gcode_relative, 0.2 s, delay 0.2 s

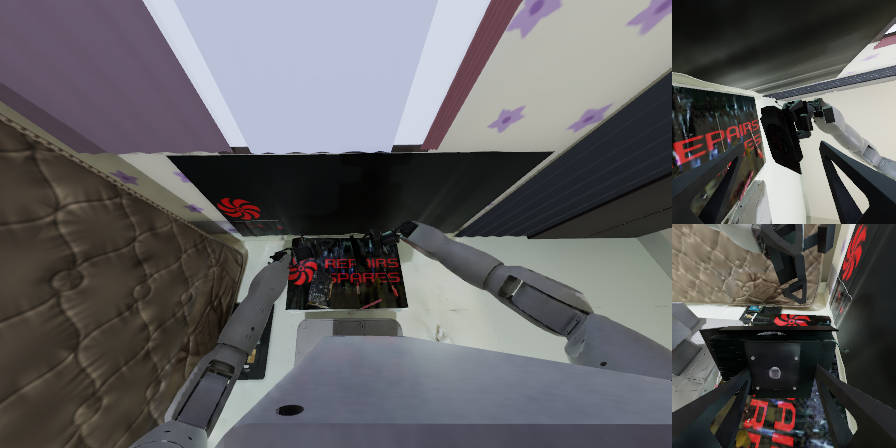R 467 -61 220, -20 87 -44, 98 18 -8, 75. L 470 96 257, 41 -90 -18, -17 -26 95, 89. Base. Camera 159 62 1027, 47 0 -88, 0 -100 0

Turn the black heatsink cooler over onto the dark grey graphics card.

T1 G91 G1 X-11.1 Y9.1 Z7.6 A8.7 B2.3 C0.6 S34.0
T2 G91 G1 X15.6 Y-2.9 Z3.5 A-3.5 B-0.3 C0.3 S88.9
